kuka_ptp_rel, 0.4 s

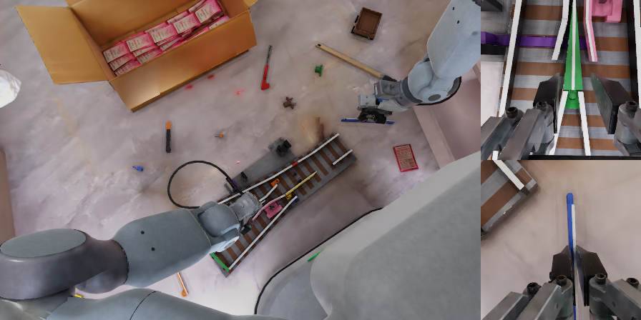R joints 21 57 -151 93 89 19 11, 278 -335 51, 16 19 -97, 82 -58 3, 6. L joints -8 -48 112 -105 -53 22 -8, 223 139 70, 2 -26 -97, -99 -11 1, 29. Camera 151 199 1089, 21 -14 -97, -55 -84 0

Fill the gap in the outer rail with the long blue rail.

R: PTP_REL {A1 3.00, A2 3.35, A3 2.12, A4 7.96, A5 -6.30, A6 -6.90, A7 5.67}
R: GRIP(0.0)
L: GRIP(28.5)
